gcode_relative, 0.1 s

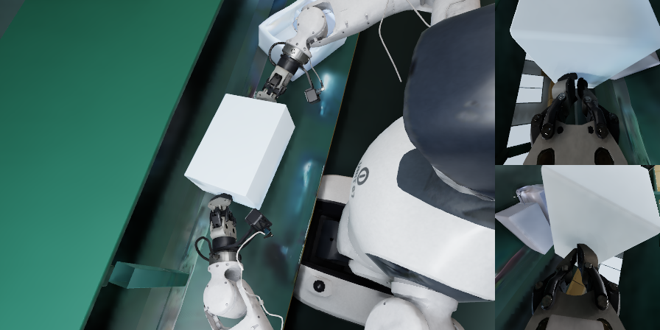R 369 -210 221, 25 86 -45, 14 42 90, 0. L 395 75 228, 37 -89 -26, -46 7 -88, 0. Camera 285 204 1091, 8 -26 -96, -95 -30 0

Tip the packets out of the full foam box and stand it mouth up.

T1 G91 G1 X-1.7 Y7.6 Z0.2 A0.7 B3.7 C-1.6 S0.0
T2 G91 G1 X-1.2 Y8.1 Z0.2 A-0.7 B3.7 C1.3 S0.6
